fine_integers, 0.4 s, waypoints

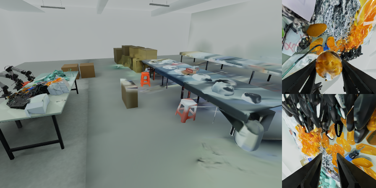R 303 -224 182, 68 -2 -73, -73 7 -68, 35. L 318 148 139, 54 -48 -70, 61 -36 71, 54. Camera 1726 -3287 1052, 27 88 -39, 95 -30 0
30278,-22373,18226,-17039,18494,-6956,3489,31768,14797,13857,20889,11183,3452,5358

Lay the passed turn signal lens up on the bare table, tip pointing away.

25352,-32223,14175,-19308,23930,-7287,3372,22409,27165,11154,25939,7496,-1320,1285
